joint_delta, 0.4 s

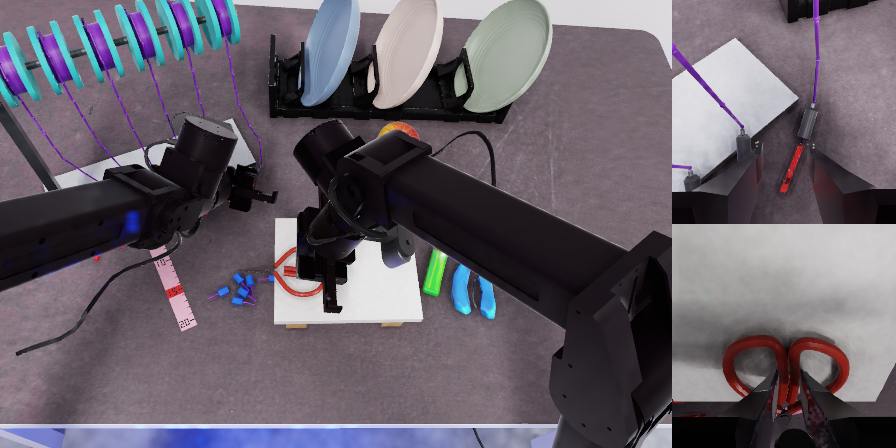R joints 35 110 86 -53 -16 126, 305 -32 84, -1 34 -94, -100 -3 0, 14. L joints -30 116 74 -5 -11 -11, 464 73 59, 68 -19 -71, -27 -96 0, 31. Camera 8 -19 712, 50 -8 -86, -3 -100 8

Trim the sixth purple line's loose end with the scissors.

R500500501500500500486 L487314296599475508501
